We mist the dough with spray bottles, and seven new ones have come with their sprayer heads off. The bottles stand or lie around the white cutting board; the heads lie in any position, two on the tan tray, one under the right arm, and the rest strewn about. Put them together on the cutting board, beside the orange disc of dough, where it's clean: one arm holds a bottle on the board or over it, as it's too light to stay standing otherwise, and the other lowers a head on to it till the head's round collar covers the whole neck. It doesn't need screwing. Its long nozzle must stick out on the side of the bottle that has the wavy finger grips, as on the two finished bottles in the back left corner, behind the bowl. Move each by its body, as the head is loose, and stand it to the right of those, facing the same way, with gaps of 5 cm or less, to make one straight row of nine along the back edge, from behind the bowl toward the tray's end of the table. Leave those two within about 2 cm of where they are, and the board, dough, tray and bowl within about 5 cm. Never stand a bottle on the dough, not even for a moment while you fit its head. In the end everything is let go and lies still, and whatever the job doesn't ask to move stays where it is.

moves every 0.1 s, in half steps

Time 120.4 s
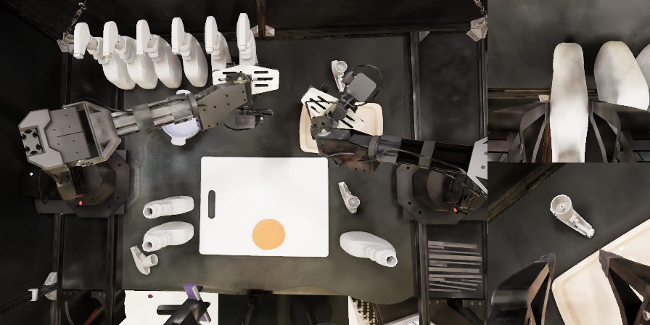C585 R553691307526570566582519446047 L497687323500584554600500500038

R504512532538488471500 L500520517
R502514528537486470500 L504526508
R501514526537484470500 L501532506
R502518521537482470500 L496526505
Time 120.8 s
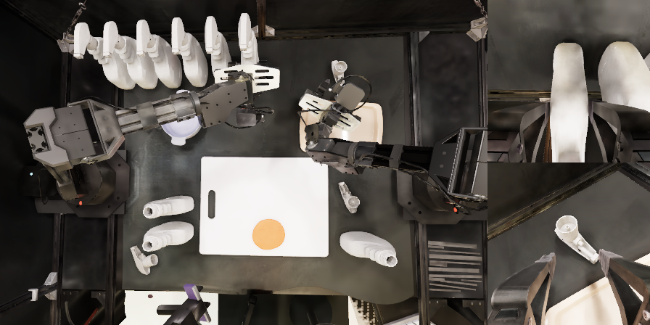C585 R555693313534549581588515454047 L498690325501584554600499499038

R500518517534478470500 L493518503
R496510509521482481500 L492510504
R494510505519484484500 L493510503
R494512505518484486500 L493508503
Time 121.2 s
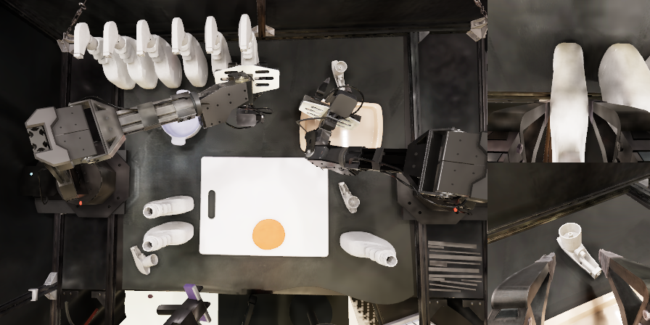C585 R557696316532529590593509464047 L498691325501584554600499499038

R496514502517484483500 L496508502
R494510501512486487500 L496508502
R493510500511486488500 L496504502
R496512499510486490500 L497502500
